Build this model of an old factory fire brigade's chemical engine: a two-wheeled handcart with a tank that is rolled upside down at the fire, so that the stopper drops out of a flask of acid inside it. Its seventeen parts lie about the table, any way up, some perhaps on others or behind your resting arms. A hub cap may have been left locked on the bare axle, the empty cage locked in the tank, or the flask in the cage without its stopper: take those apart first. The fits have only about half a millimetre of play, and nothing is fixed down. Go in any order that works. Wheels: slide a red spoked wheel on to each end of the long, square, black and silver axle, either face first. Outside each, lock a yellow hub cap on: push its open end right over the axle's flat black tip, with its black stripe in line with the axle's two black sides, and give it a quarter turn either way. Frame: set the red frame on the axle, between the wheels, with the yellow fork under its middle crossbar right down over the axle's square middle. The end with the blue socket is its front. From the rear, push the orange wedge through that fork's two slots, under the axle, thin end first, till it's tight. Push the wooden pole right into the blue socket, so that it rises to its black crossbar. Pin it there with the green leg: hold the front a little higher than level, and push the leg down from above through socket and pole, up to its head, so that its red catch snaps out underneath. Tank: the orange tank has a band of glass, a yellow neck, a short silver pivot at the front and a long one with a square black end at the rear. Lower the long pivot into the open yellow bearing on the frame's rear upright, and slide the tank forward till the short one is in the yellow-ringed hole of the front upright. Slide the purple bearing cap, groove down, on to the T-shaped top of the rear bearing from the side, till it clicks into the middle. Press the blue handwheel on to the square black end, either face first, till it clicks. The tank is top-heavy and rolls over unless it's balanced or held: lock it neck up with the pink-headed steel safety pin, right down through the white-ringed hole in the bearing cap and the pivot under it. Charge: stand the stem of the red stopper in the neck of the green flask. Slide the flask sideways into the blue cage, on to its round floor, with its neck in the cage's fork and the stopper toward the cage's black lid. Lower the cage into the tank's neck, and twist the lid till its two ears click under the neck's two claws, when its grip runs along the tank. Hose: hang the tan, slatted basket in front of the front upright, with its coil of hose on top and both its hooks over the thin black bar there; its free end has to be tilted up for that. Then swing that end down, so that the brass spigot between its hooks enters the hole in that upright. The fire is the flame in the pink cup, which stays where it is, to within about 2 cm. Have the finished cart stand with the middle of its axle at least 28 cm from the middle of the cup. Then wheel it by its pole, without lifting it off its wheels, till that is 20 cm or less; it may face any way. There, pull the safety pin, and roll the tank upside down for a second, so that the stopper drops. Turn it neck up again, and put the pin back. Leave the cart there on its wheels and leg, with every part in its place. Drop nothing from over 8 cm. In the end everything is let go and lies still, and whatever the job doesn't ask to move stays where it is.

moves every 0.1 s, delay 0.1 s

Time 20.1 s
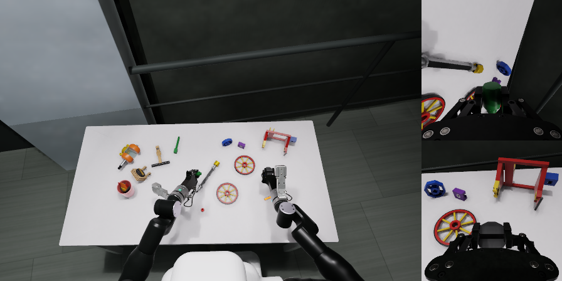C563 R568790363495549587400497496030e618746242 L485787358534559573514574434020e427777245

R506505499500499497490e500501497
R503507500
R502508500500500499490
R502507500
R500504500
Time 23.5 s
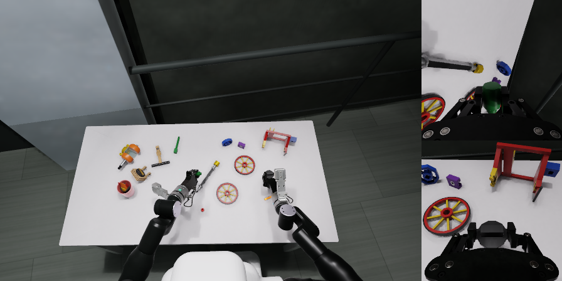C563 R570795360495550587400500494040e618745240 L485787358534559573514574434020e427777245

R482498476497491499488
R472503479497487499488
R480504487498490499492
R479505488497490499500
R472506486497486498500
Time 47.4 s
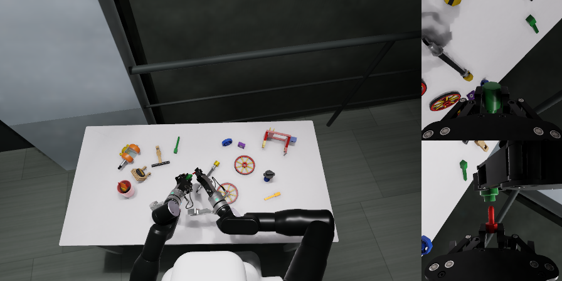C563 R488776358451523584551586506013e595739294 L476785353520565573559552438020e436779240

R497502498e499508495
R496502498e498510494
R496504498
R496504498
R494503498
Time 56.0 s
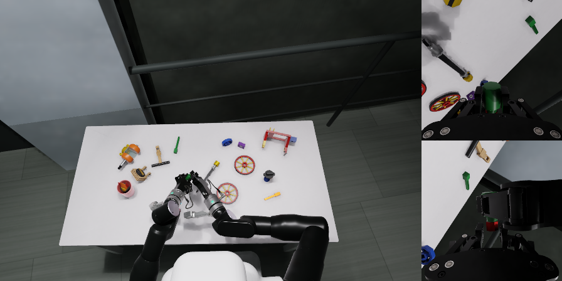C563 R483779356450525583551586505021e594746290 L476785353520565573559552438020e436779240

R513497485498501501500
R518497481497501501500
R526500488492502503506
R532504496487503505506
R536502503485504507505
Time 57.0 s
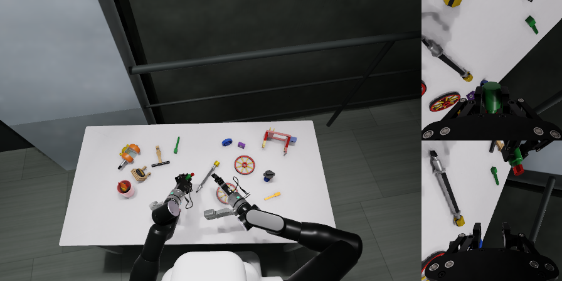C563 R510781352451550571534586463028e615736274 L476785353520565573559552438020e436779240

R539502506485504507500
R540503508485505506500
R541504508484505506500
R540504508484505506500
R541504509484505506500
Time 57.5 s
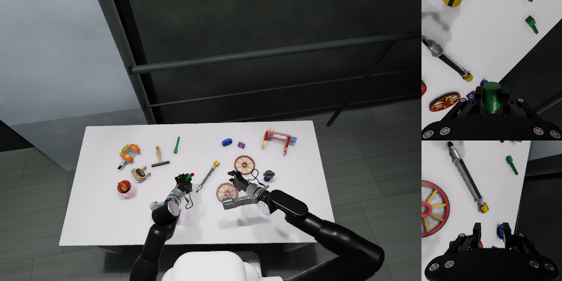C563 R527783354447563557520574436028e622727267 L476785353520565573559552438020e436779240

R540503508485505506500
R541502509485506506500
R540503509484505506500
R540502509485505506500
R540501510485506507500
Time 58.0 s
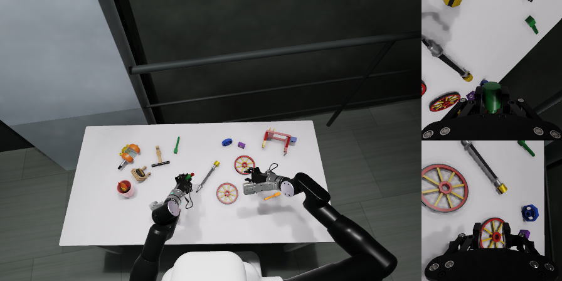C563 R544785356443572539508553415028e625722265 L476785353520565573559552438020e436779240

R540502509484505507500
R539502509485505507500
R537501510485505507500
R537502509484505507500
R533501510486505507500
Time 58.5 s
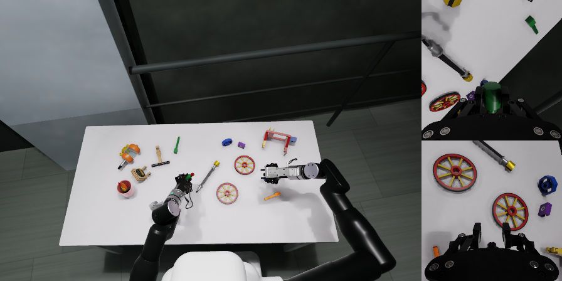C563 R563787359436574520497524403028e623723268 L476785353520565573559552438020e436779240

R528500509489505506500
R522500507491504505500
R512499505495502503500
R508502505496501502500
R508505504495501503500
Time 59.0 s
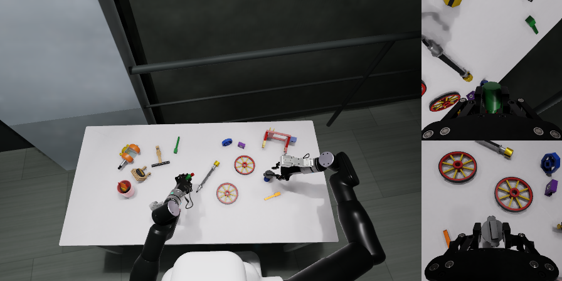C563 R573788361432573512492508401028e620725274 L476785353520565573559552438020e436779240

R509506504495502503500
R507505503496502502500e496496509
R504503502498501502500e499493507
R503503503
R501504503
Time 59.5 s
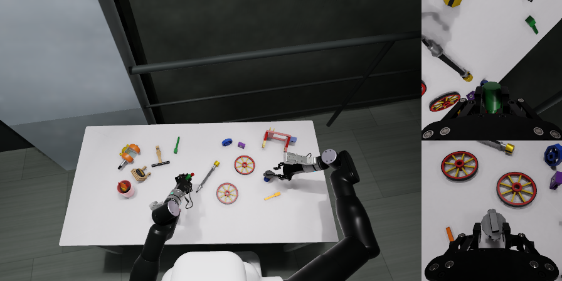C563 R575791362430571508490502401028e617725278 L476785353520565573559552438020e436779240

R499506502499501500500
R499507501
R500505500
R501502500e501496501
R501502500e501495501
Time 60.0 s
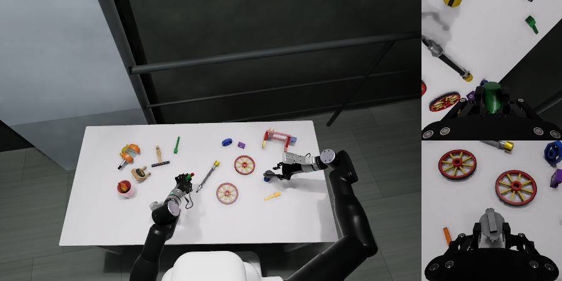C563 R574793362430571508489501401028e617726279 L476785353520565573559552438020e436779240

R503499501
R503498502
R502499501
hold
hold
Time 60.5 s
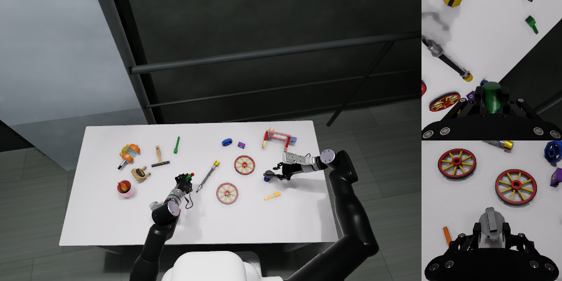C563 R575793362430571509489501401028e617725280 L476785353520565573559552438020e436779240

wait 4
R496502501
R493505501500502500500
R490508501
R492509499
R493508500
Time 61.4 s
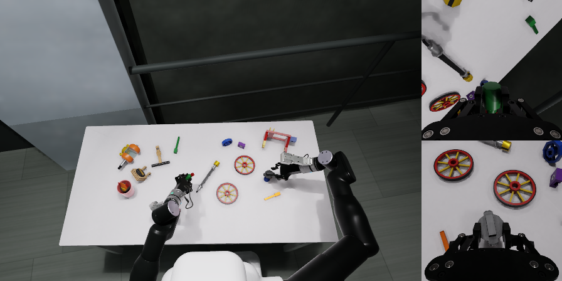C563 R572795363430571510487501401028e617725280 L476785353520565573559552438020e436779240

R494508500
R496506500e499495504
R496506500e499494505
R497505501
R497503502
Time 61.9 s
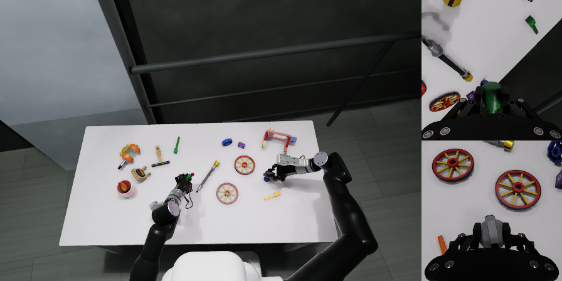C563 R570798363430571510487501401028e616725281 L476785353520565573559552438020e436779240

R497502501500499500473
R499501500500500500473
R500501500500500500484
R500501500500500500491
R500501500500500500491
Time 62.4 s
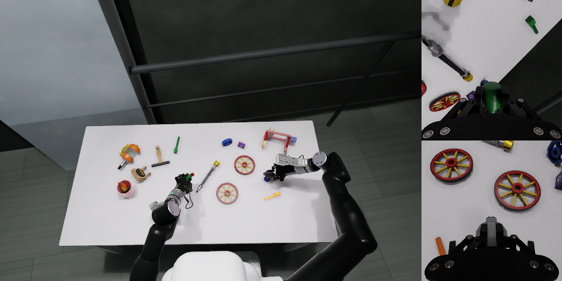C563 R569798363430571510487501401011e616724281 L476785353520565573559552438020e436779238

R500501500500500500491
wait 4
R501494499 L501501496503502499490
R502487499 L502502492506504499490
R499477499501501501491 L501507483509506498490
R495469500502502503491 L502508477512509496490
R482475495502503507491 L500512474512509496490
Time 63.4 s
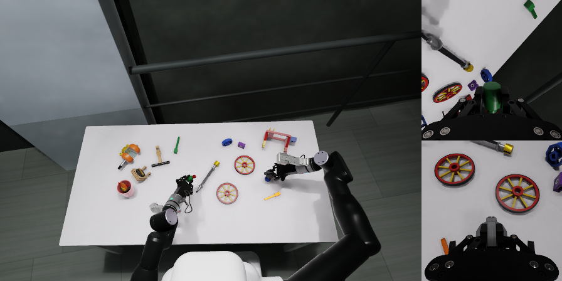C563 R569793362429570510486501401011e618723279 L478784350528554579555558440020e436779229

R472484491503505510491 L499513475511509497490
R477494488501504508491 L498511482507506499490e509491465
R477498487501504508491 L497511484506505499490e514492470
R471496488502506511491 L501508484509506497490
R470497485502505511491 L499510483508505498490
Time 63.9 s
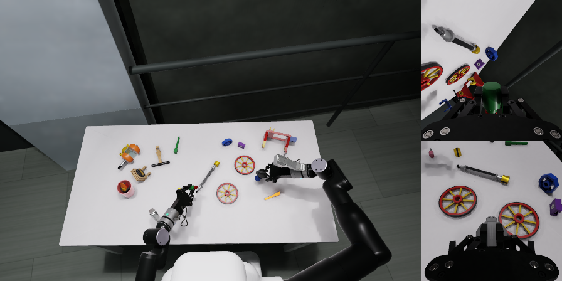C563 R554786358419555521476502403011e622722271 L480786340544533583549569447020e437774208

R470498485502505511491 L499511482508506498490e504491479
R467497485502506512491 L500509482509507497490e507492482
R469498485501505511491 L499510484508506497490
R469498484501505511491 L501510490507505498490
R468497485502506512491 L504510494506505499490
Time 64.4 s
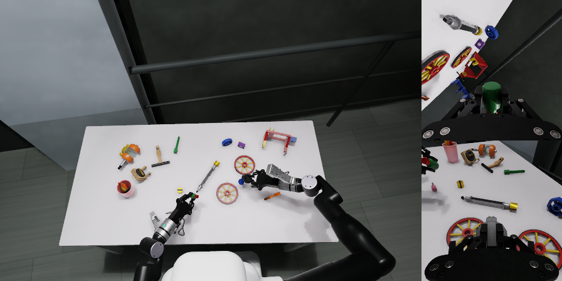C563 R539785352413537532465500406011e624724265 L482789333555517582546575453020e438771200

R469498485501505511491 L505508497505504499490e510503502
R468499484501505511491 L505506503503502500490e515505505
R465497485502505512491 L504504508
R467498484501504511491 L504502508
R468498485501505512491 L503502504
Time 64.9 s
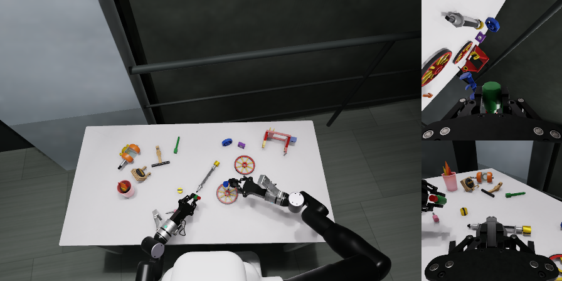C563 R524783346411518542456495410011e623730263 L485791334558512580545577456020e440772202

R466497485502506513491 L501502502
R466498484501505511491
R470498486501504510491
R474497489501503509491
R478498489501503508491
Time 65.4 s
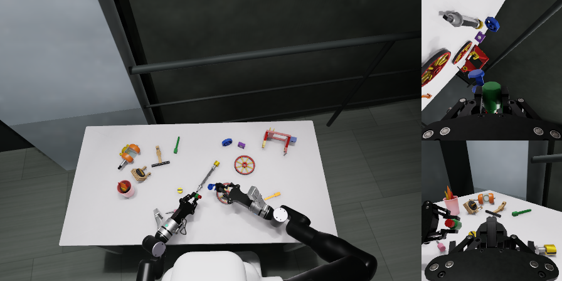C563 R509782340414500551449489415011e618739263 L485791334558512580545577456020e440773203

R482498492501503507491
R485499493500502505491
R491499496500501503491
R493499497500501503491
R493499497501501503491
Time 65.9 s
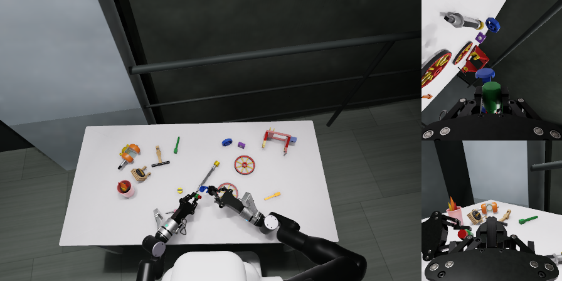C563 R503781337416493555447486417011e615745262 L485791334558513580545577455020e440773203

R493499497501501503491 Le505501500
R493499497 Le505501500
R493499497500501502491
R493499497500501502491e495509495
R496499498e496507495
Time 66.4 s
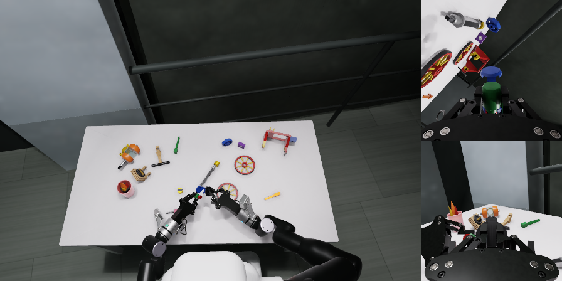C563 R500781336418489556446485417011e613748262 L485791334558513580545577455020e441773203

hold
hold
hold
hold
L501501502497496502490
L501502504494492503490
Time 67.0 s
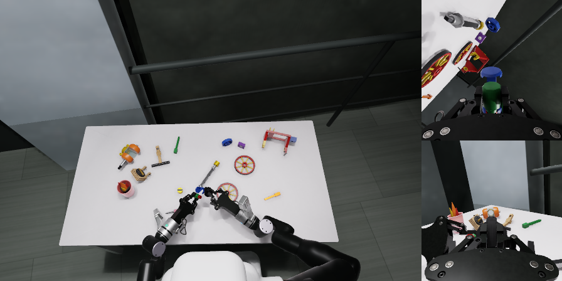C563 R500781336418489556446484418010e612749261 L484792335556515582544577455020e442773203

L505499503496495501490
L505499502
L504501503e491501504
L504501504e489502505
L505501504
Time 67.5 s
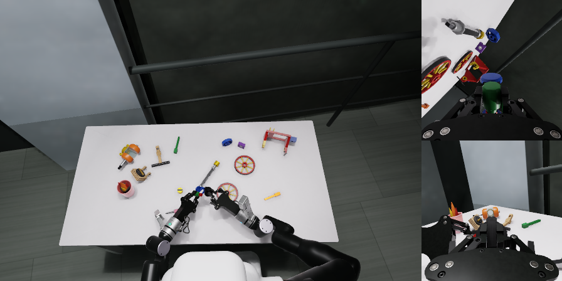C563 R500781336418489557445484418011e612749261 L486792337552519584546576454020e444773203

R499500499 L506501505
R498500498 L505500505
R498499498 L505500506
R497499497 L506500506
R497499497 L506500506
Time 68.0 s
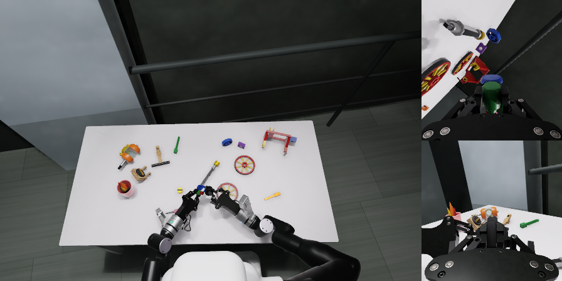C563 R501781337419489557445484418011e612749261 L487793339552519583546576454020e443774205

R497499497 L506500506e495503507
R497500496 L500500500
R497500496 L500500500
R497500497
R498499498
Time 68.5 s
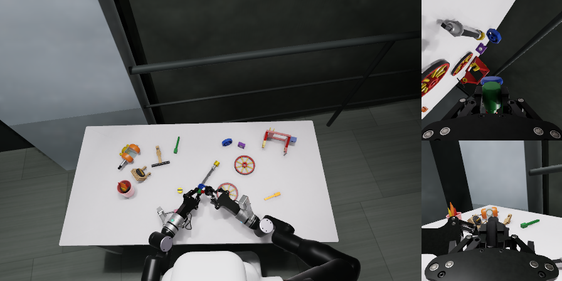C563 R500781337418489557445484418012e612749261 L488793340552519583546576454020e442775207

R498500498
R498500498 Le505500499
R498499498 L502500501497500501490
R498500498 L502501502495501503490
R498500498 L502498502497501502490e493502506
R498499498 L502497502e493501503
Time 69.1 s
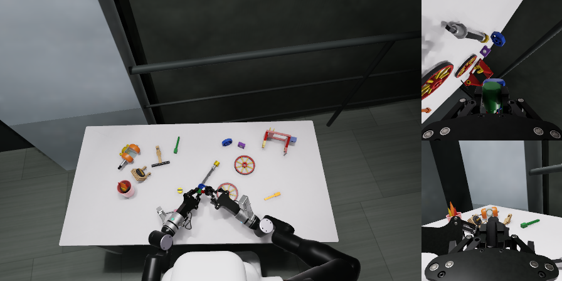C563 R500781337418489557445484418012e612749261 L488794341552525582543575450020e443775207

R499499498 L502498501
R499499498 L502498500
R499500498 L502498500
R499500498 L501498500
R499500498 L501498500
R499500498 L502499500
R499500498 L503499502
R499500498 L504500504
R499500498 L505500505
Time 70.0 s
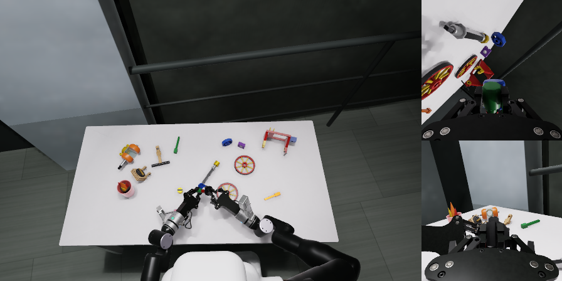C563 R500781337418489557445484418012e612749261 L488794341552524582543575450020e441775208

R499500498 L500500500
R498500498 L500500500
R499500498 L500500499
L499500499
L499500498
L499500497
L499500497
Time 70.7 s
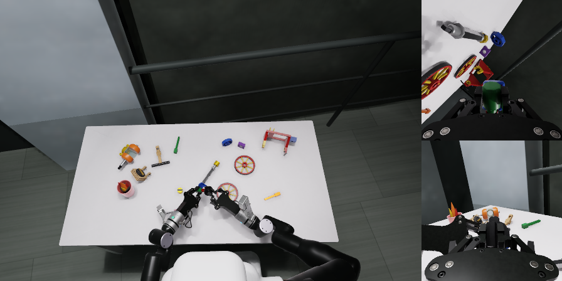C563 R500781336418489556446484418013e612749261 L488794341552524582543575450020e441775209

L499500498
hold
hold
hold
L500500499500500500514
L500500500500500500507
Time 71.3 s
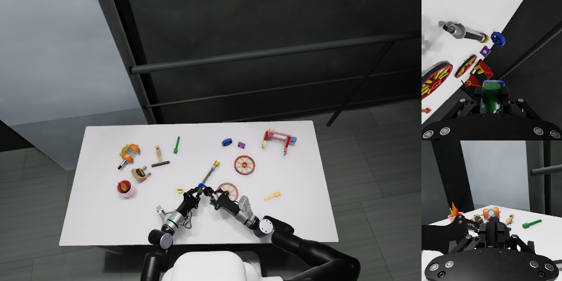C563 R500781336418489556446484417013e612749261 L488794341552524582543575450022e441775208

hold
R501500502
R501500502
R501500502
hold
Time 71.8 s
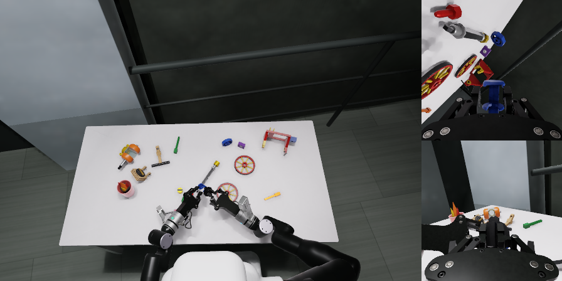C563 R500781335418489556446484417013e612749261 L488794341552524582543575450027e441775208

hold
hold
hold
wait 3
L497498495
R499500500 L494497489
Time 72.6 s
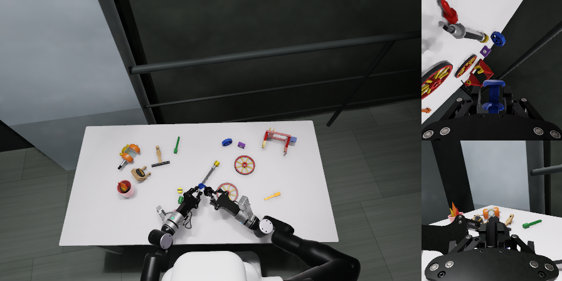C563 R500781336418489556446484417012e612749261 L488793341552524582544575450027e440775207

L490498485502501502500
L488498484503503503500
R509501504498500498490 L491501490507506506500
R519502508496499496490 L494503497510508509500e490500503
R528501513495499494490 L496506501509507509500e493502507
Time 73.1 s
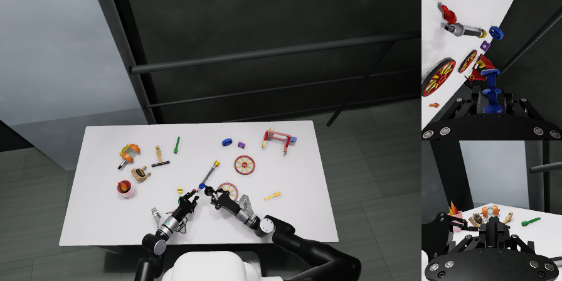C563 R503782337417493556446483418012e614747261 L484793335557521579533583455027e435773204

R532501516494499492490 L496503503509506507500
R534500516494498492490 L497503502508506507500
R522498510497499495490 L497502502505503505500
R522500511497499495490 L498501502505503504500
R527502512494498494490 L499502502507505506500
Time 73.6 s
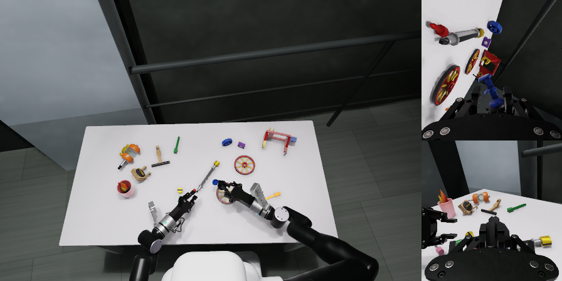C563 R516783343416507553446480418012e621736261 L483793336562517577520591464027e431773208

R536501518494499492490 L498504502508506507500
R525500513496500494490 L499502502505504504500
R524500513496499494490 L500503501505504504500
R529502513494498493490 L501502501507506506500
R537501519494499492490 L499503502507507507500
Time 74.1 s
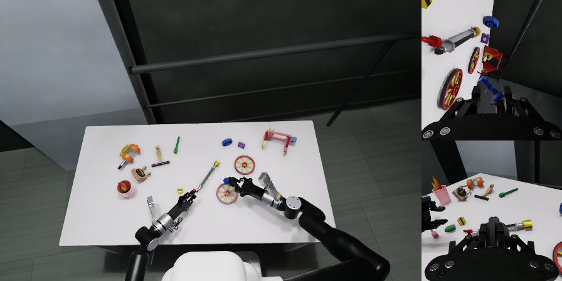C563 R530784351416523549446478419012e624729261 L482795337567515573508596473027e427773211

R525500513496500495490 L499502502505504504500
R524500514496500495490 L499502501505504504500
R528503513494499494490 L501503500507506506500
R536501519494499492490 L499503502508506507500
R525499513496499495490 L500502502505504504500
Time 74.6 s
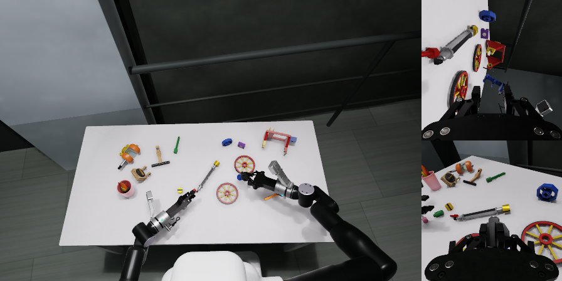C563 R544786357419538544445475420012e625724263 L482795338572513568496599485027e422773216

R525498514497500495490 L500502501505504504500
R529502514494499493490 L500503501507505506500
R535502518494499492490 L499503502507506507500
R523499514497499495490e497504507 L500502501505505504500
R523500514496499495490e496505509 L499502501505505504500
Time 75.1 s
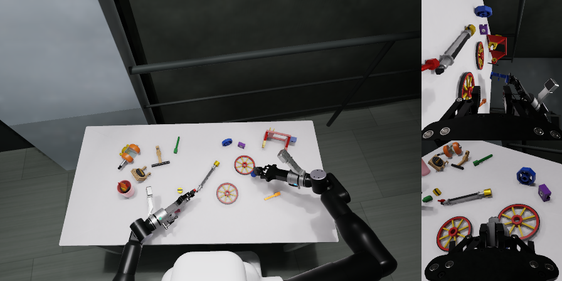C563 R558786365423550539444475421012e624723267 L481796339576513563487599496027e418773220

R527503514493499494490 L500504500507505506500
R534502518493500493490 L499503502508506507500
R522499514496500495490 L500502501505504505500
R521504513496499495490 L499502502506505506500
R526510513494498494490 L500504501509507507500
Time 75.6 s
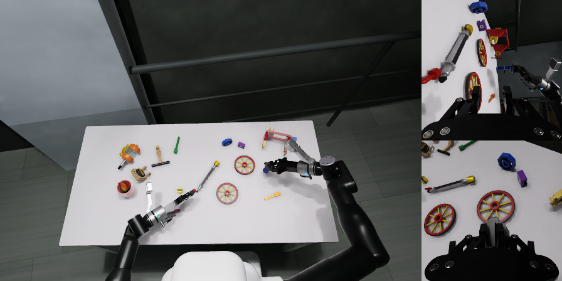C563 R570789370428562531443472423012e621724273 L481797339581514558477597509027e413771225

R524508514496500495490 L498503503508506506500
R512508510498500497490 L499504502508507507500
R505514504 L499504503511509510500
R502511501 L498504504513509511500
R501505499 L497504504513509510500
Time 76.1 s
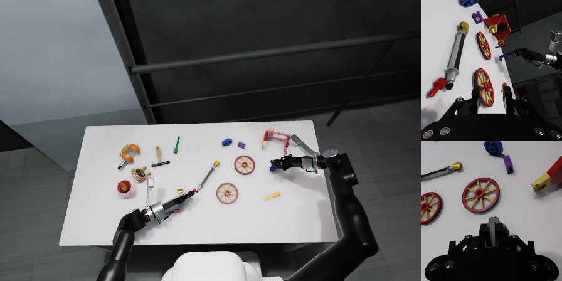C563 R577793375431566528442472424012e617725280 L480799340586517549465588531027e407769232

R500502498 L498505502512510510500
R500502498 L498505503512510511500
R500502498 L498504504513509511500
R500502498 L498504504513509510500
R500502498 L498505503512510510500
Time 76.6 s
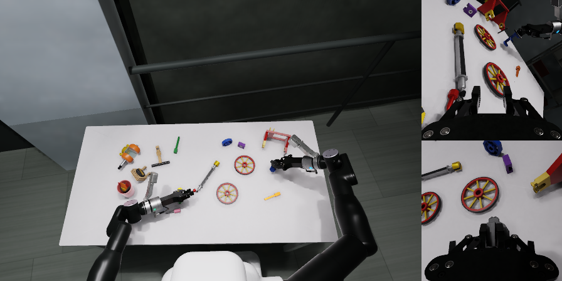C563 R577793375431567528442472424012e616725280 L479801342589524538457571556027e402764240

L498505503512510510500
L498504504513510510500
L498504503513509510500
L497504504512509510500
L497504503512510511500
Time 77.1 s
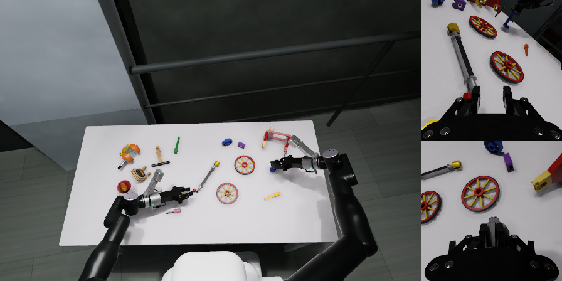C563 R577794374431567528442472424012e616725280 L478804343590534529457548577027e399761247

L497504504513510511500
L498504503513510510500
L498504503512509510500
L498504503512509510500
L498504503513510510500
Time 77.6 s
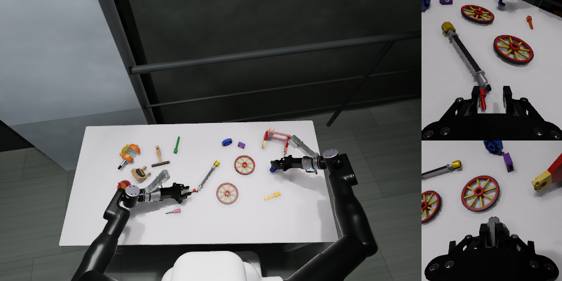C563 R577794374431567528442472424012e616725280 L476806345586545523465521591027e397758253

Re501495502 L498504503513510510500
Re501494502 L500506503510508508500
R501498502 L503508502507506506500
R500498502 L504509501505504504500
L503504500503502502500
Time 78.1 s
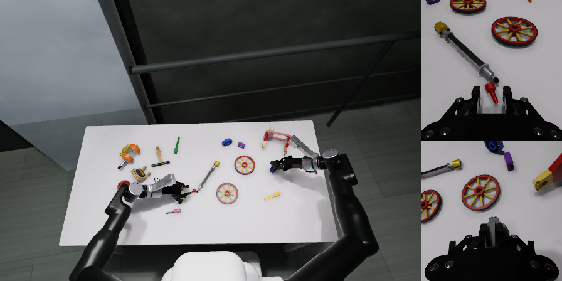C563 R577794374431567528442472424012e617724280 L476809346582553520476501597027e397756256

L503504501
L504506501
L505507501501501501500
L504507501
L503503501
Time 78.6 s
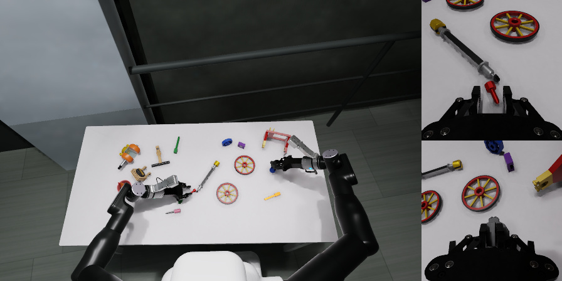C563 R577794374431567527442471424012e617724280 L477812346582554520477500597027e398757257

L502502500
hold
hold
R500503500501502500490
R499506501502505499490
R498508498501505499490
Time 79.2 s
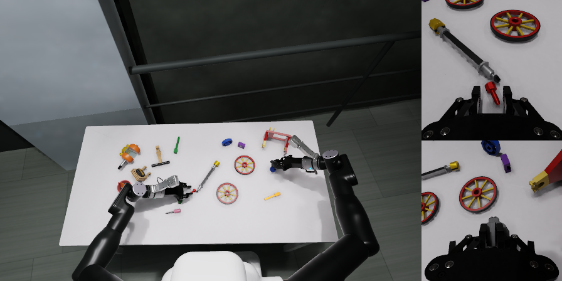C563 R577795375433567532439474425012e617724279 L477812346582554520477500597027e399757257

R497508496500504499490
R498508497
R498508497
R498505499
R498503499
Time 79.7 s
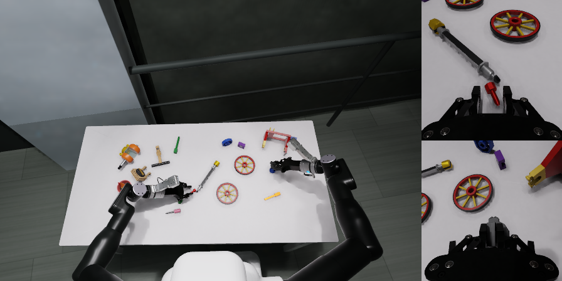C563 R577798375435567535436475428012e619725277 L478812346582554520477499597027e399757257

R498502499
R499502499
R499502499
R498502499
R498501499
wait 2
R499500499500499500514
R499500500500499500512
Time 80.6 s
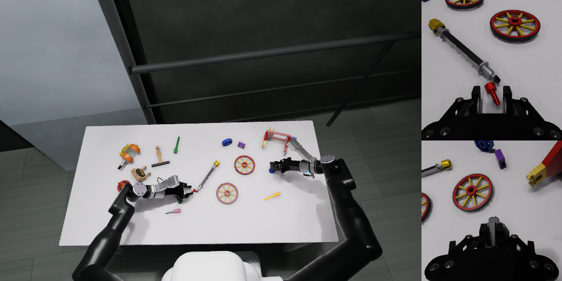C563 R577798374434567534436474428013e618725277 L478812346582554520477499597027e399757257

R500500500500500500509
hold
hold
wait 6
L503503501
L506505502
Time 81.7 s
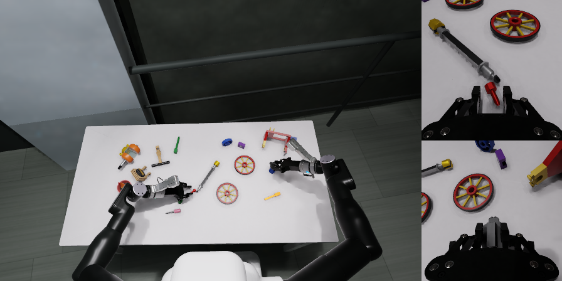C563 R577798374434567534436474427022e618725277 L478813346582554520477499597027e399757257

L505504501
L505502502
L505503503
L506503502
L503501502
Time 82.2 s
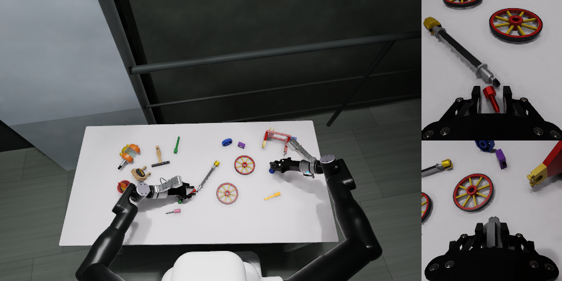C563 R577798374434567534436474427022e618725277 L481815347582554520477500597027e401759258

L503501502
L505502503
L505503502
L503501502500500500473
L500499502500500500473
